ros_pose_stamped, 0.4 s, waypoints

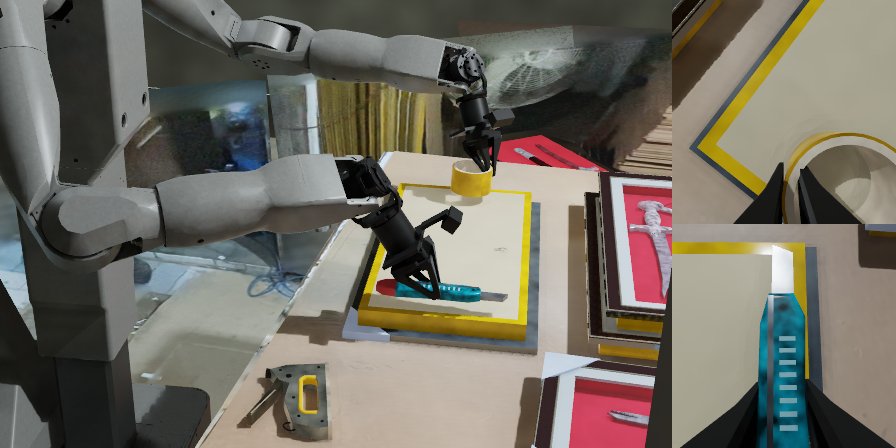R 709 -274 82, 57 -3 -82, -4 -100 1, 32. L 792 192 101, 29 -44 -85, -84 -55 0, 10. Base. Camera 762 -1770 892, -13 90 -42, 99 14 0
right_pose: {position: {x: 0.7090, y: -0.2741, z: 0.0818}, orientation: {x: 0.954, y: -0.020, z: 0.299, w: 0.010}}
right_gripper: {position: 0.0320}
left_pose: {position: {x: 0.7920, y: 0.1921, z: 0.1013}, orientation: {x: 0.847, y: -0.456, z: 0.241, w: 0.129}}
left_gripper: {position: 0.0104}
base: {forward: 0.0000, left: 0.0000, turn_left: 0.000}

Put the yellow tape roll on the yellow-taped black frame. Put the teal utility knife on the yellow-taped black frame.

right_pose: {position: {x: 0.7088, y: -0.2371, z: 0.0575}, orientation: {x: 0.955, y: -0.011, z: 0.297, w: 0.003}}
right_gripper: {position: 0.0000}
left_pose: {position: {x: 0.7956, y: 0.1817, z: 0.0907}, orientation: {x: 0.847, y: -0.456, z: 0.241, w: 0.129}}
left_gripper: {position: 0.0000}
base: {forward: -0.0003, left: 0.0000, turn_left: 0.000}
